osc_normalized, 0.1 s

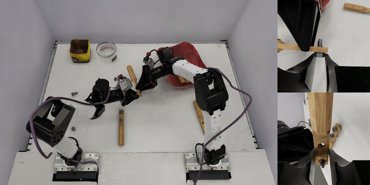R 334 10 132, -17 89 -42, 13 -41 -90, 26. L 298 29 128, 36 -91 -22, -93 -38 3, 20. Camera -164 18 978, 49 0 -87, -1 -100 0

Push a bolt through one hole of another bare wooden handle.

[0.000, 0.002, 0.000, 0.000, 0.000, 0.000, 1.00, 0.000, 0.000, 0.000, 0.000, 0.000, 0.000, 1.00]
